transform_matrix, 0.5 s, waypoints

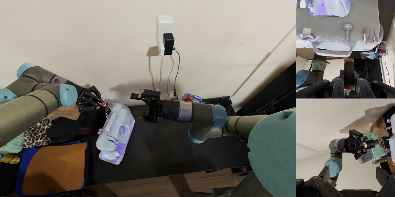R 365 67 405, 24 97 -6, -25 0 -97, 85. L 420 203 321, -23 -84 -49, 97 -26 -2, 19. Camera 99 23 852, 55 -3 -84, -6 -100 0
right matrix: 0.937 -0.254 0.239 0.365 -0.247 0.000 0.969 0.067 -0.246 -0.967 -0.063 0.405; gripper: 0.085
left matrix: 0.112 0.966 -0.232 0.420 0.480 -0.257 -0.839 0.203 -0.870 -0.017 -0.493 0.321; gripper: 0.019

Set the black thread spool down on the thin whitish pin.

right matrix: 0.937 -0.254 0.239 0.365 -0.247 -0.001 0.969 0.067 -0.246 -0.967 -0.064 0.405
left matrix: 0.127 0.965 -0.228 0.421 0.478 -0.261 -0.839 0.216 -0.869 -0.003 -0.495 0.305; gripper: 0.000
